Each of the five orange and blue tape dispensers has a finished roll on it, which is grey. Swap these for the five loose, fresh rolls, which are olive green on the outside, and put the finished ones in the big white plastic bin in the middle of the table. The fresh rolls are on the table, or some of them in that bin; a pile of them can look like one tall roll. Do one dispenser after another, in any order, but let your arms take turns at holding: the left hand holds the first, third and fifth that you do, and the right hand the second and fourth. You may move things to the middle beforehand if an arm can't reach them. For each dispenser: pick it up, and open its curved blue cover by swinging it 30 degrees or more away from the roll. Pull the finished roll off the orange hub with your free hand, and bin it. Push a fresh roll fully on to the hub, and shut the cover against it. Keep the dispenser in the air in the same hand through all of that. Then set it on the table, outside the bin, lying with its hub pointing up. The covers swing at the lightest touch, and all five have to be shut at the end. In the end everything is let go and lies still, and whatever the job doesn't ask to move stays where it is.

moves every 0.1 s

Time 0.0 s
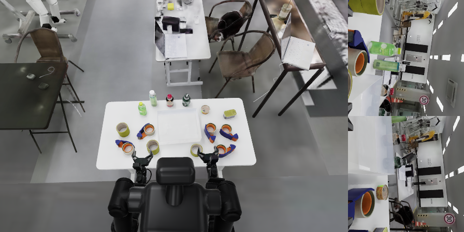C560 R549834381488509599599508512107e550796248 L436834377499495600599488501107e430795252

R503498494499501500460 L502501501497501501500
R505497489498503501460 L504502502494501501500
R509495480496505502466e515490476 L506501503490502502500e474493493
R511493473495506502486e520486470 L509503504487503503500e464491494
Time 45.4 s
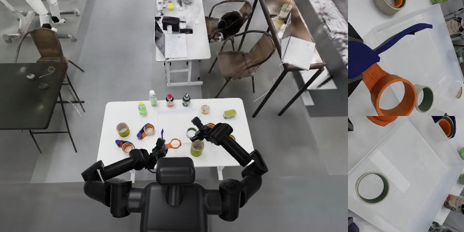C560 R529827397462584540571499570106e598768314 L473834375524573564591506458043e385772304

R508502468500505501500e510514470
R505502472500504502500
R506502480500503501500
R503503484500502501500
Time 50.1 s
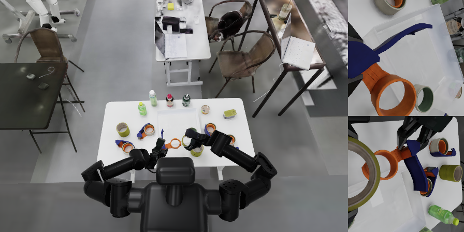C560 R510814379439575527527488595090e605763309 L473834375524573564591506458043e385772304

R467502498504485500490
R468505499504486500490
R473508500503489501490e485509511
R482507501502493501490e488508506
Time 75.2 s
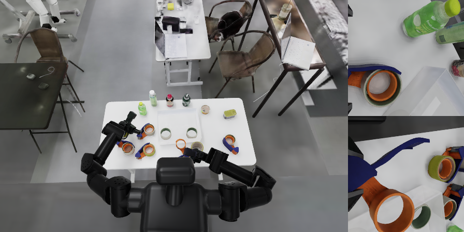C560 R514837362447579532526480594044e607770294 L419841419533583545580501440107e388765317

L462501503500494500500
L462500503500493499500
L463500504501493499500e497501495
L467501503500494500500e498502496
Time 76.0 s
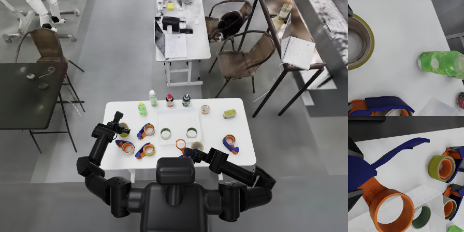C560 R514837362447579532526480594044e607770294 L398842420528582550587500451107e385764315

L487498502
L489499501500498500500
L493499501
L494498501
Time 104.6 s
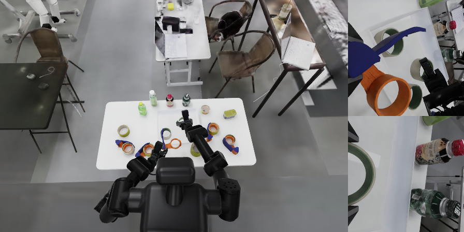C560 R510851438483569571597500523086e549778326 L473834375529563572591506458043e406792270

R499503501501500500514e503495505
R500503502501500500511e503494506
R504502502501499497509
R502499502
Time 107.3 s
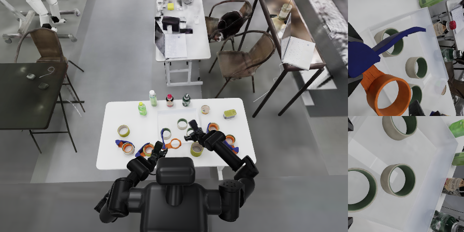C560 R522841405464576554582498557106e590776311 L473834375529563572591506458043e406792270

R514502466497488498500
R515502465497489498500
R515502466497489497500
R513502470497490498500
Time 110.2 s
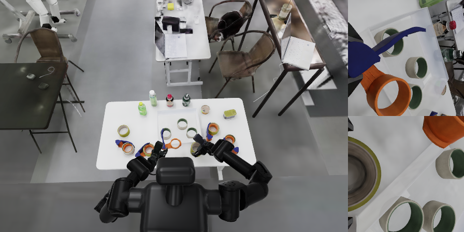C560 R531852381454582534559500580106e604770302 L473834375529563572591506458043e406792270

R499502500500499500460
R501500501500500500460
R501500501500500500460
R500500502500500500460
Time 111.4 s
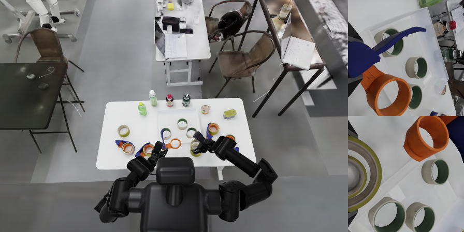C560 R529836380451580534554498584090e608765302 L473834375529563572591506458043e406792270

R495461503505495502490
R495462502504495501490
R495461502504495501490e506492499
R491463503505495502490e504494499
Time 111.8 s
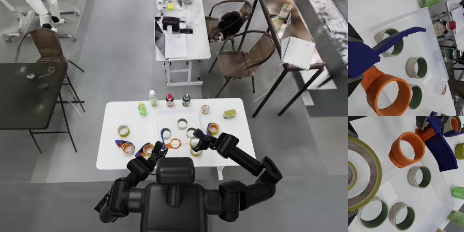C560 R526821380446577534548495588090e611760302 L473834375529563572591506458043e406792270

R489468502505495502490
R482478499504495501490
R476483499505495501490
R467490498505494502490
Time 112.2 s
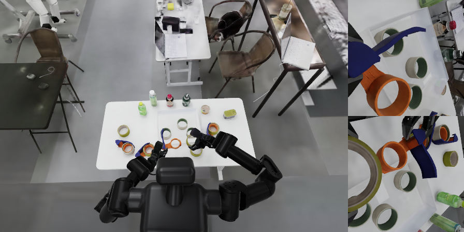C560 R519814380443574535542490590090e610760304 L473834375529563572591506458043e406792270

R464496497504494502490
R462499496504494502490
R463500496504495502490
R465505497503495501490
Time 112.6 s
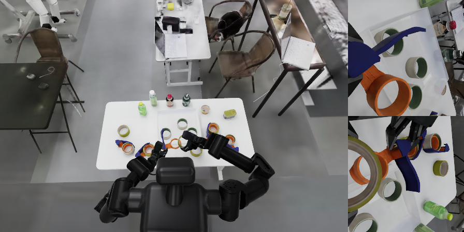C560 R504814378439571534535486593090e604765309 L473834375529563572591506458043e406792270

R470508498503495501490
R480507499502497501490
R486507502
R488508505
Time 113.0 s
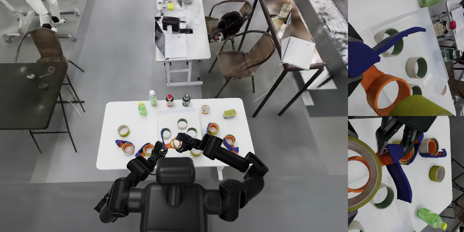C560 R497817378437570534532484593090e599769311 L473834375529563572591506458043e406792270

R488507504501499501490
R490505504
R493505503
R494503503
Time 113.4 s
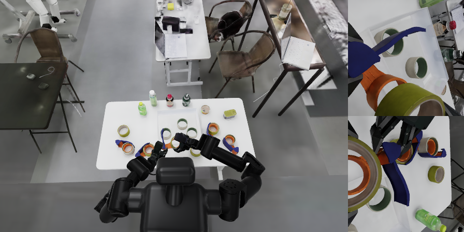C560 R493820379436569534531484594090e596771313 L473834375529563572591506458043e406792270

R494503503
R494503504
R494503504
R496502503
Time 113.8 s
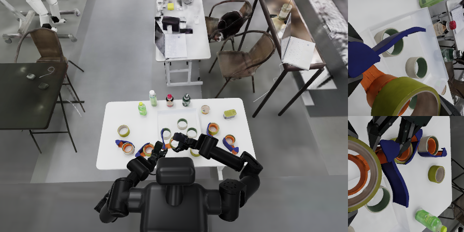C560 R492822380436569534531483593090e594771314 L473834375529563572591506458043e406792270

R497500502
hold
hold
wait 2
R500502501
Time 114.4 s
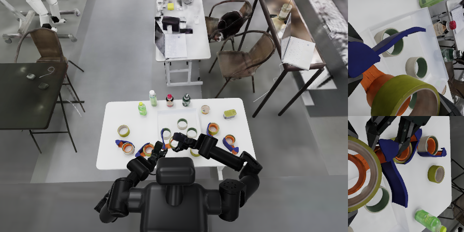C560 R491822381436569534531483594090e594772314 L473834375529563572591506458043e406792270

R501505501
R501507501
R501507500
R500506499
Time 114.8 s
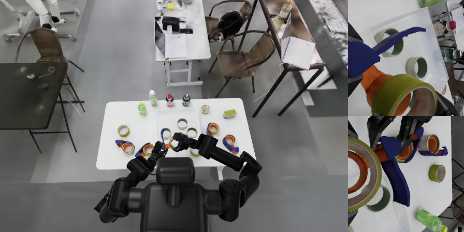C560 R491823382436569534531483593090e593772314 L473834375529563572591506458043e406792270

R498505499
R497505500
R497505500500500499490
R497505500499500498490
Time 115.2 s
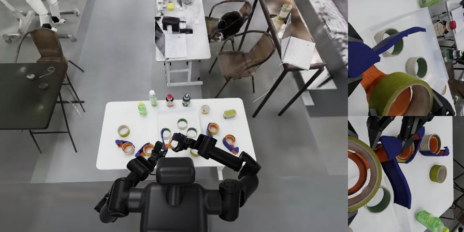C560 R490825382437570534531483594090e592773314 L473834375529563572591506458043e406792270

R498505501498501496490
R499504502498501494490
R499505502499501495490
R500506502499501496490
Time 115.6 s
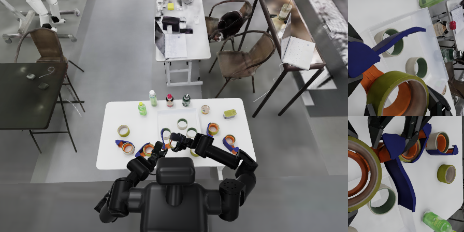C560 R490828382443575533531483593090e589773317 L473834375529563572591506458043e406792270

R501506501499501496490
R500505501499500497490
R500506501499500498490
R501506502
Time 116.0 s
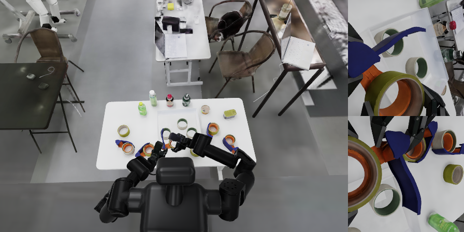C560 R490830383446578532531483594090e587773319 L473834375529563572591506458043e406792270

R500506501
R500507501
R500507501
R501507500
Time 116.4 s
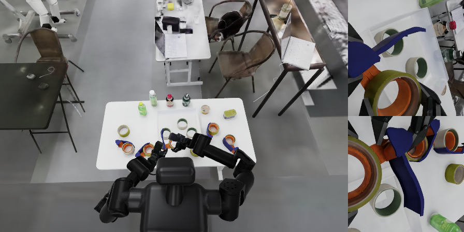C560 R490832383446578532531483594090e586773319 L473834375529563572591506458043e406792270

R501508500
R501507500
R501505500
R500502500
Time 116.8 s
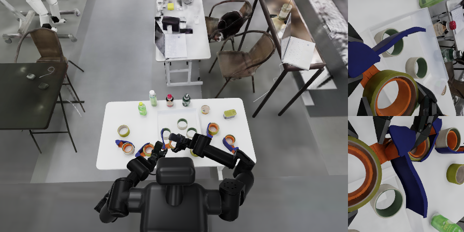C560 R490834384446578532531483594090e586774318 L473834375529563572591506458043e406792270

hold
hold
R500501500500500499517
R500500500500500500517 L500499500
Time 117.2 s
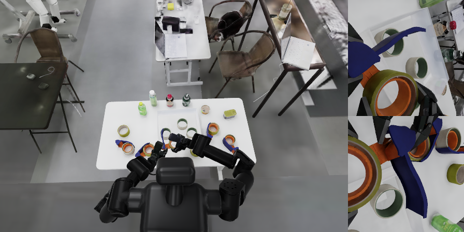C560 R490834383446578532531483594096e586774319 L473834375529563572591506458043e406792270

R501494499500500500515
R503488497500500500506
R504477496
R506470495
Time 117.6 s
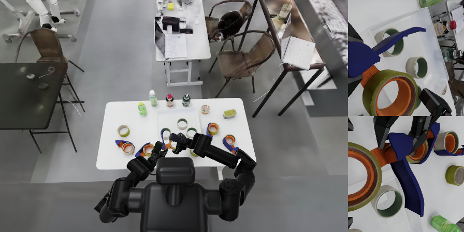C560 R492829381446578531531484594107e588772318 L473834375529563572591506458043e406792271

R509468496 L497496504502501503490
R512471496 L494493508504501506490
R519482497500500500500 L488487514507503510490
R525491498 L485484517508505514490
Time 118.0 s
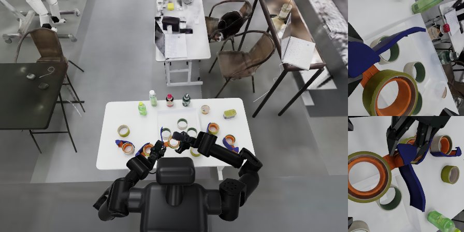C560 R498820379446578531530484594107e594768317 L469831379524561575588519456043e403791275

R532500499499501500460 L482481521510505516490
R534504498498501500460 L483479522511505516490
R535508497498501500466 L482479522510505517490
R535508498499500500486 L482479522510505517490
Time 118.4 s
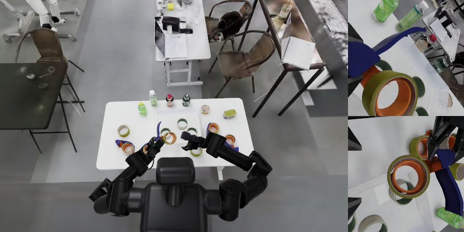C560 R511822379445578530531485594066e603764311 L461823387516556582577545455043e396787284

R536509498498500499500 L482478523511505517490
R537509498 L482479522510506517490
R537509498498501499500 L482480521510505516490
R537510497e514493481 L480480522510503515490
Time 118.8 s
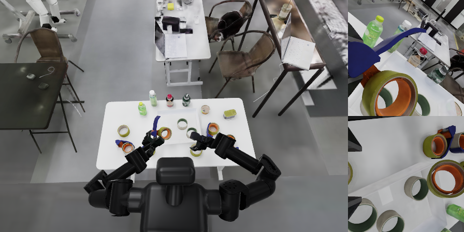C560 R525825379446579529531487594065e611759304 L454815395510547588561567458043e390781292

R537510498498501499500e512493481 L481486519508499510490
R536510498 L480489518507496505490
R537509499498501500500 L481495515505492498490
R537509498 L480497514504488493490
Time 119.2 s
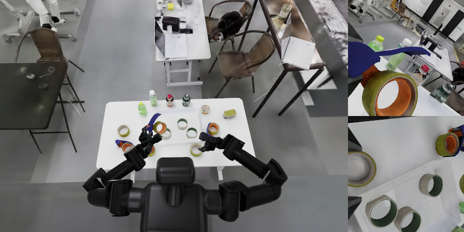C560 R539828378446580527531490594065e615755298 L446810402501539592561572469043e389780294

R537509499498501499500 L483501512502487490490
R537509498 L483503511502487490490
R537508498498501499500 L482503511502486490490
R537509498 L483504510501486489490
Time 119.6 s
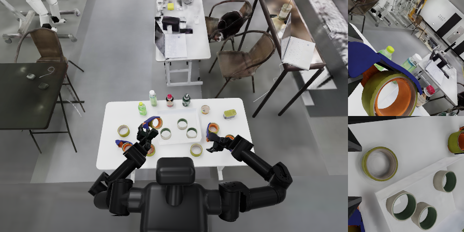C560 R553832378446581525532492594065e618751294 L439811407489536593576563484043e397786291

R536509499498501500500 L485510508499487488490
R537509498 L485515506497488488490
R537509498498501499500 L486523503494489487490
R537510497 L487526502493489485490
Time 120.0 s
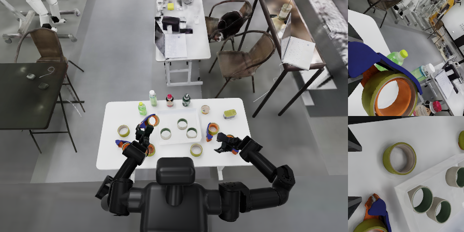C560 R568835378446581524532494594065e620749291 L434818409482544588588547495043e405792289

R536509497498501499500 L488528501492489485490
R537510496497501499500 L488529500491490485490
R536509498 L488530500491490485490
R536510498498501500500 L487529500491489486490
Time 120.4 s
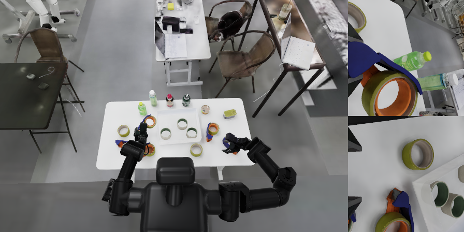C560 R582838377447582522533496594065e620749291 L429830409481559579596527504043e414795288

R536510497 L489529500491489485490
R535510498498501499500 L490527502492490485490
R534509498 L490528502493491487490
R529507499499501500500e495511502 L491525502494492489490
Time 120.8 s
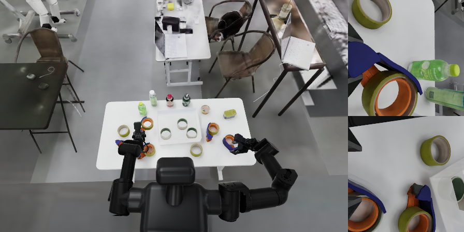C560 R596841376448583520533498594065e619751291 L425841409484570569599508515043e420796291

R521505500e496510501 L495517501496494492490e496498507
R516504500 L497514501498497495490e490497505
R515504499499501500500 L494515501498499499490
R515503500 L497515500498499499490
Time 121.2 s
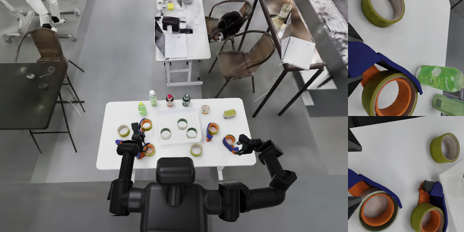C560 R604844376448583520534499594065e618754292 L424848409486574566598502520043e419796292

R511501502 L500511501499499498490
R508500503 L500509501e492497503
R507500502 L500508500e490497503
R507500502499500500500 L497507500
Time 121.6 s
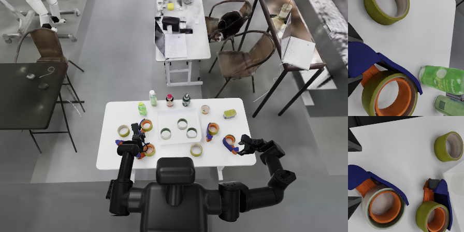C560 R607845376448583519534500594065e617755293 L424851409486574565598500520043e417795293

R507500502 L499508500
R506499503 L500508500
R504500502 L500505500
R502499502 L500502500e493498502
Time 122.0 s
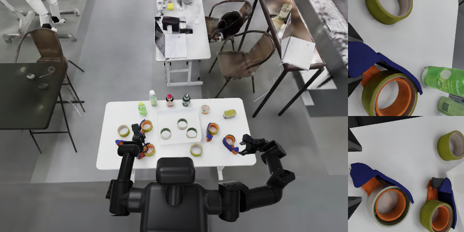C560 R610845376448583519534500594065e616756295 L424853409486575565598500520043e417795293

R500498502 Le493497502
R499498501 L498501500
R499499501
R500499502
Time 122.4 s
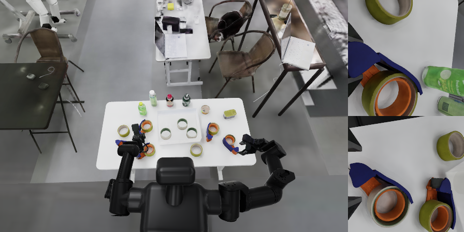C560 R609845376448583519534500594065e616756295 L424853409486574565598500520043e415795293

hold
hold
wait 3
R499506500
R498513501 L500499500
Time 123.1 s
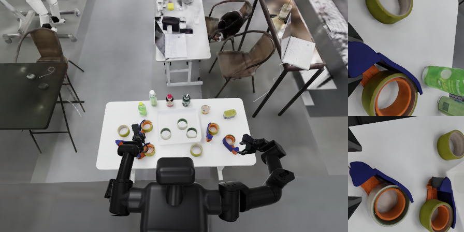C560 R609846376448583519534500594065e615758296 L424854409486574565598500520043e415795293

R496522501 L500503500
R495527500500499500500 L499508500499499500490
R495527500 L499513500
R496525500 L501514500e496498503
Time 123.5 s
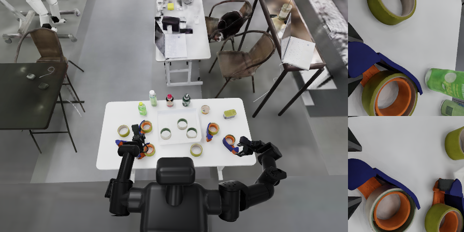C560 R607856377448583519533499594065e609764301 L424857409486575565598500521043e415795294

R498518500 L503511500e494498502
R499511500e485510514 L499507499
R500505501500500500460 L499502500500500500522
R500501501500500501460e495502505 L500501500500500500522
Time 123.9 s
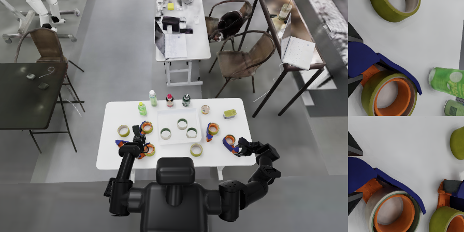C560 R607860377447583518533500595048e604768305 L424859409486575565598500521051e414794295

R501500500500500500460 L500501500500501500520
R501500500500500500460 L500502499500501500506
R500500500500500500460 L499502498
R500500500500501500460 L500502498
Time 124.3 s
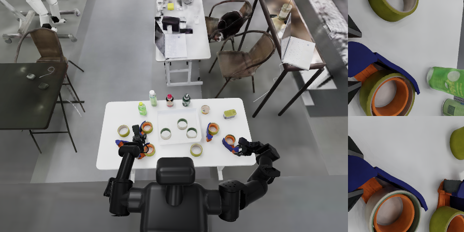C560 R607860377447583518533500595043e603768306 L424859410486574565598500521063e414794295

L500502498
R501495498 L501496497
R501490500 L501490496
R498483500501498500490 L501479495500500500540
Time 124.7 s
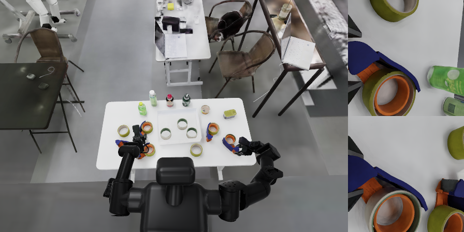C560 R607857377447583518533500595043e607766303 L425856408486575565598501520069e413794293

R495479501503497500490 L500473494500500500540
R489479503506495500490 L503471493501501500532
R484482504508493500490 L506471491502503500514
R477486505511490500490 L514476489502507501500
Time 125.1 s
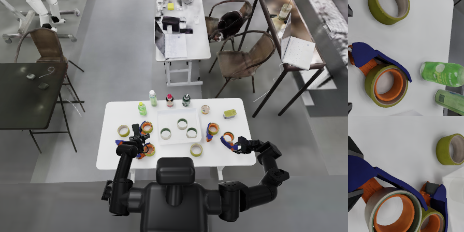C560 R603850378446581521526493596043e612762298 L426846405488575565598500518107e412794291

R475488505512489500490 L518481488502510503500
R473489505512489500490 L525485486503512503500
R474489506513489500490 L529487485503514503500
R473489506513488500490 L529489484503515503500e482493493
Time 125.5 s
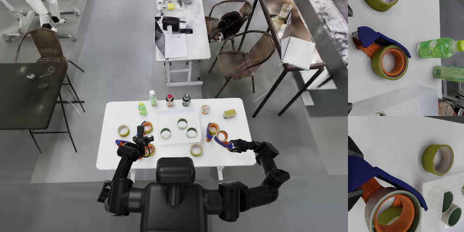C560 R591845381442577527508472596043e613761296 L437839400497571570600504499107e407793287

R473490507513488500490 L528488485503515503500e482492495
R472489508513488500490 L528488485503515504500
R473487509513489500490 L529488485504515504500
R473486510514489501490 L530488485503515503500
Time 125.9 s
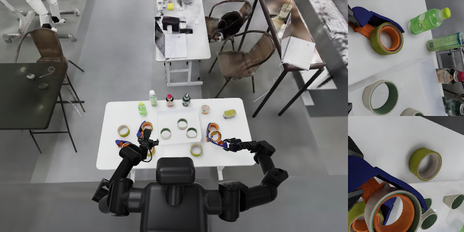C560 R580842383437571530491455589043e612762298 L449834394509568573597510478107e400790286

R471486510514488501490 L530488485503515503500
R473487510513489500490 L529486487504515503500
R473486510513490501490 L529486486504515503500
R472487509511491502490e492508506 L529486486504515503500
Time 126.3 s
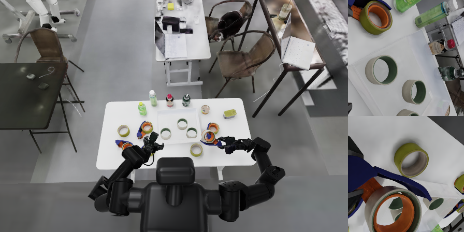C560 R569837385431565531477440576043e609763301 L462829388522565572590515459107e396787287

R471489508509492502490 L530486486503515503500
R470492505505495504490 L529486487503514504500
R468494501501497506490 L529485488504514504500
R466496500497499507490 L530485487504515503500
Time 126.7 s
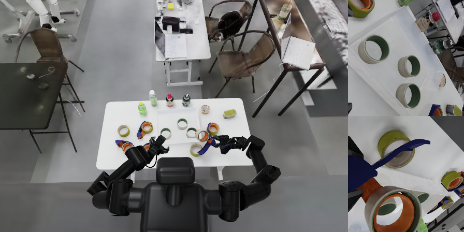C560 R557835387426560530476435572043e606767302 L474824383533564569579522442107e394784292

R466499498495500507490 L530485487504515503500
R465499496495500506490 L529485487504515503500
R466500494494500506490 L530485487504515503500
R467500491494500502490 L529485487504515503500
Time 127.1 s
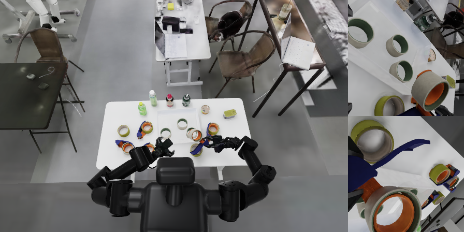C560 R546834386421556526481439577043e604769302 L484820378543563565565527430107e393782297

R468502488494501498490 L530485487504515503500
R470501483495502494490 L529486488504515503500
R473502479495503491490 L529487489504515503500
R474501476495502489490 L525495495504514503500
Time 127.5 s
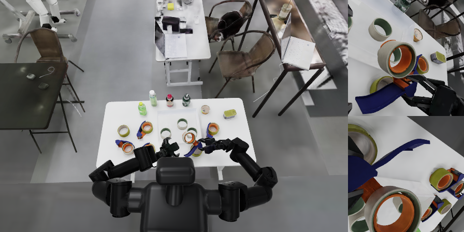C560 R534836380430567524479448583043e608768297 L497815372555562556545534418107e394779306

R476501477496502489490 L521501500504513502500
R481500483498501493490 L513503503503509502500
R485500486498501495490 L507507505502507502500
R488501489497502494490 L507509507501506501500
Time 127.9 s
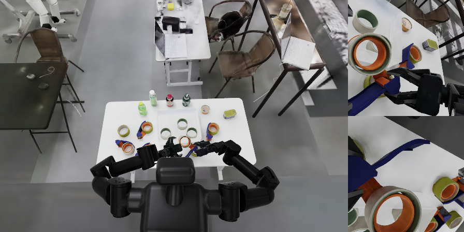C560 R528837374440576523476454586043e609767294 L503817373560562550533538414107e395776312

R488500489498501495490 L504510507501505502500
R489499491499500497490 L504507505502505502500
R491499493499500498490 L504505503501504501500
R492499494499501498490e497506497 L503505503501503500500
